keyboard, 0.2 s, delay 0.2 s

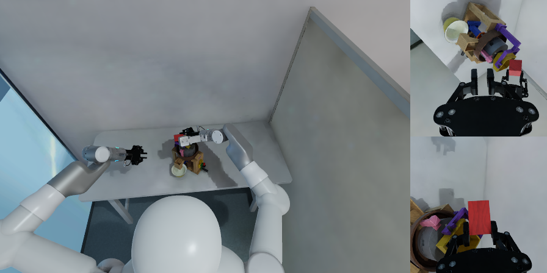R -103 864 693, -74 54 39, -18 -72 67, 32. L -282 854 568, 44 76 47, 3 -54 84, 13. Camera 1142, 1 78 63, 100 -1 0

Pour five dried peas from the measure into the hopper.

R> d4 f2 w1 k1 j5 x32 L> x1
